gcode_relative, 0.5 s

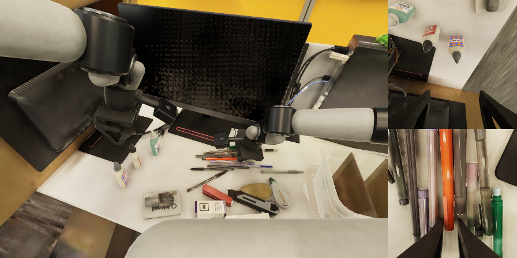R 438 -98 10, 13 14 -98, 99 -2 13, 15. L 360 224 219, 1 26 -97, -100 3 0, 55. Base. Camera 61 60 538, 69 0 -72, 0 -100 0

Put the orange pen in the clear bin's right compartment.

T1 G91 G1 X0.7 Y1.9 Z0.0 A0.2 B-0.2 C0.4 S10.3
T2 G91 G1 X0.0 Y0.0 Z0.0 A0.0 B0.0 C0.0 S55.6
M100 (base) 0.0 0.0 -0.1
